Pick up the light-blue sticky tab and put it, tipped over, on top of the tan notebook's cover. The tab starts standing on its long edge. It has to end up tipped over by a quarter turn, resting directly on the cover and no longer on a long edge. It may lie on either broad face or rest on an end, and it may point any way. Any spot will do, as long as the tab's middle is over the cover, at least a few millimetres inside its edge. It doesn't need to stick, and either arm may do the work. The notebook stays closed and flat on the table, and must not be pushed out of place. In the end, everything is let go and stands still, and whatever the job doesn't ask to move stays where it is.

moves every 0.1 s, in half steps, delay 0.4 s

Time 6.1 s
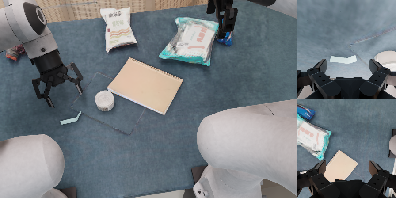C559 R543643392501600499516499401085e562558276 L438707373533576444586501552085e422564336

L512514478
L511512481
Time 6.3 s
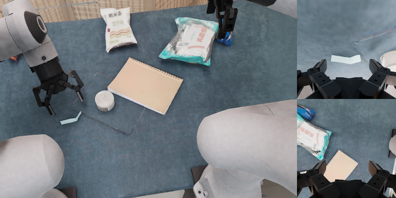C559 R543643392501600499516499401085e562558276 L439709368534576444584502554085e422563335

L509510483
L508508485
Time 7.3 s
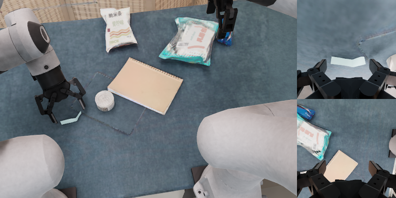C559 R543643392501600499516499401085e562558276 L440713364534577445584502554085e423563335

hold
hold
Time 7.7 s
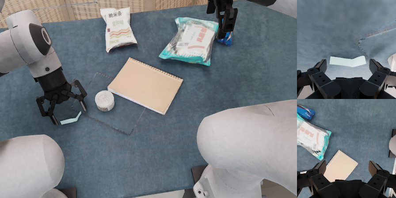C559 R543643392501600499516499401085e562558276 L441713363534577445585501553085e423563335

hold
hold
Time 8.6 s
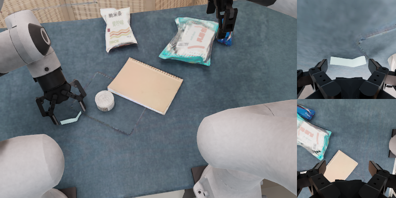C559 R543643392501600499516499401085e562558276 L441713363534577446585500553077e422563335

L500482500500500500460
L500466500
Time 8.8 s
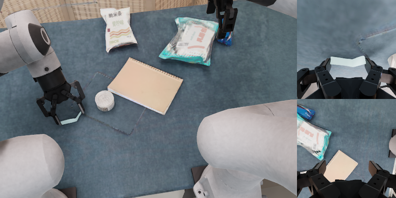C559 R543643392501600499516499401085e562558276 L441713363534577446585500553067e422563335

L500444500
L501424496
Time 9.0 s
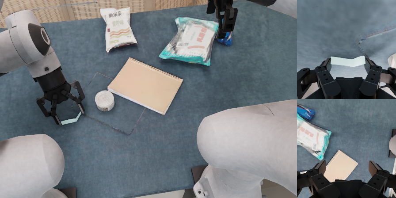C559 R543643392501600499516499401085e562558276 L441713363534577446585500553065e422563335

L501434492
L500452490
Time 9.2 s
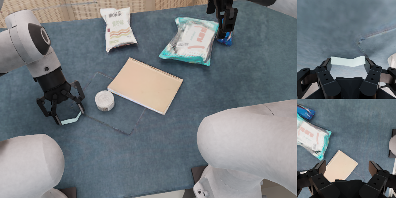C559 R543643392501600499516499401085e562558276 L441713363534577446585500553065e423562335

L500472486
L502486484
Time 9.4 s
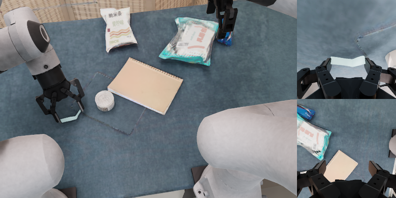C559 R543643392501600499516499401085e562558276 L441710364534577446585500553065e423561333

L502490486
L502492490
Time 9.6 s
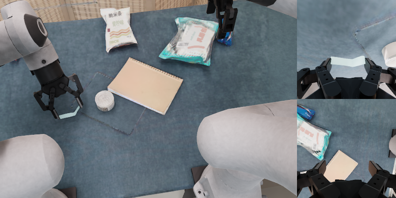C559 R543643392501600499516499401085e562558276 L440706365534578447585499553065e424559329

L501494496
L500494500
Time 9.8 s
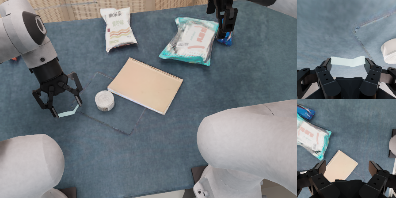C559 R543643392501600499516499401085e562558276 L440704365534578447585499553065e425558328

hold
hold
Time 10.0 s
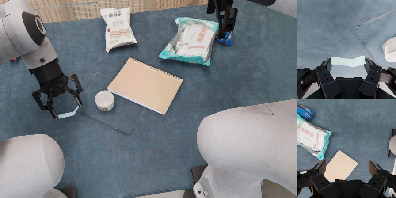C559 R543643392501600499516499401085e562558276 L441704363534577446585499553065e425558327

hold
hold
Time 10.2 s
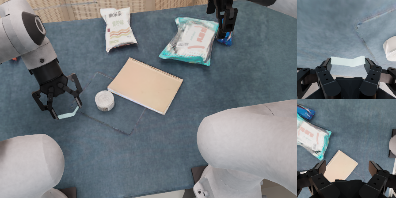C559 R543643392501600499516499401085e562558276 L441703363534577446585500553065e425558327

hold
hold
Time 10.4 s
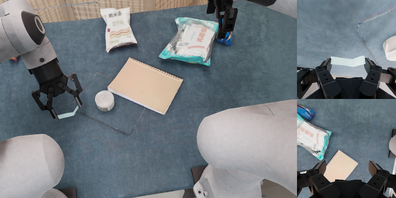C559 R543643392501600499516499401085e562558276 L441703363534577446585500553065e425558327

L505486505505506497490
L511468508509512491490
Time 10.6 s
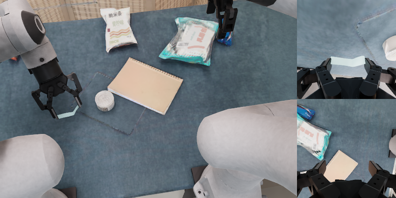C559 R543643392501600499516499401085e562558276 L441703363534577446585500553065e425558326

L528438517519530483490
L539414524528544474490
L550402532538554467490
L555400537542562464490
L561408540544566462490
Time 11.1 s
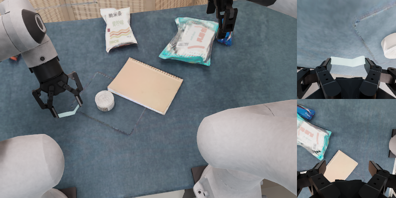C559 R543643392501600499516499401085e562558276 L442701364534577446586498551065e426557325

L562418540544568462490
L566430541545568460490
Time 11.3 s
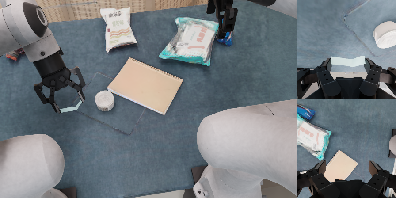C559 R543643392501600499516499401085e562558276 L445695365534578447590489541065e428555320

L568440543543568460490
L570450545543568460490
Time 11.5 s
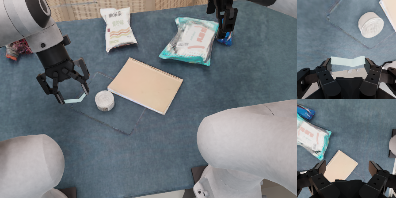C559 R543643392501600499516499401085e562558276 L449688368533581451594477526065e431553314

L571456548543570460490
L575466550543570458490
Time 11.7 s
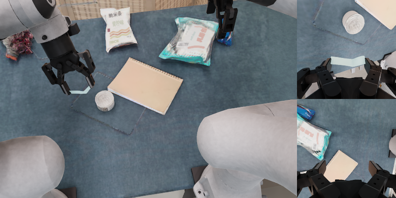C559 R543643392501600499516499401085e562558276 L454682371533583455594467507065e434551309

L577474553543570458490
L578488557545570459490
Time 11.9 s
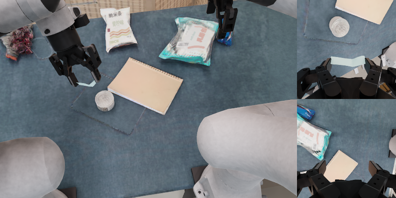C559 R543643392501600499516499401085e562558276 L459677374533585458590458487065e436551305

L579502561547568461490
L579520563547568461490
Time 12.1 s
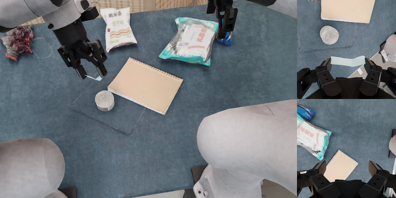C559 R543643392501600499516499401085e562558276 L465674377535585461581452468065e437551303

L581534563545568460490
L579552565543568458490
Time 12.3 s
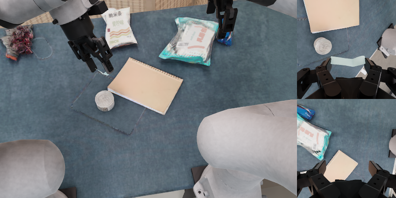C559 R543643392501600499516499401085e562558276 L470671379538585464569448449065e437551303

L577566565543568458490
L571582564543568458490
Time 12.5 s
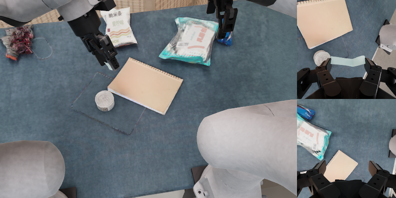C559 R543643392501600499516499401085e562558276 L476670383540585467554449433065e438551303

L566594559545568459490
L558608554545566460490
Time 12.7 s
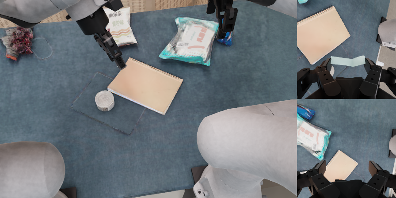C559 R543643392501600499516499401085e562558276 L482671385543585469536453420065e438551306

L553618551543566460490
L544622543540560464490
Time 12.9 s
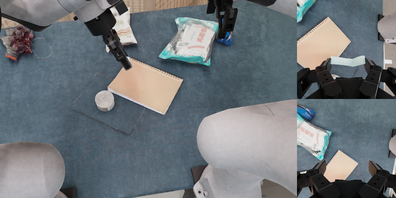C559 R543643392501600499516499401085e562558276 L487674388546584471517459410065e438552311

L536620540536554467490
L527608537529542472490
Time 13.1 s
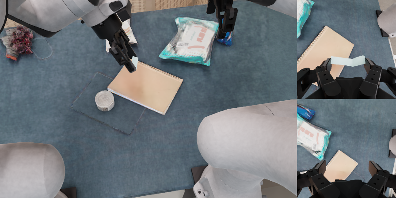C559 R543643392501600499516499401085e562558276 L491680391550582471498468405065e437554318

L521594534524534477490
L515580531517520484490
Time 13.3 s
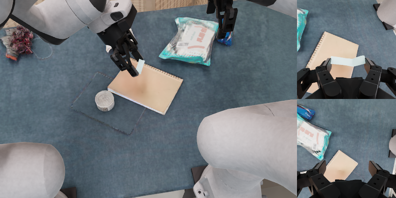C559 R543643392501600499516499401085e562558276 L494687393553580471479479404065e437557325

L512568528512512490490
L510556526509506493490
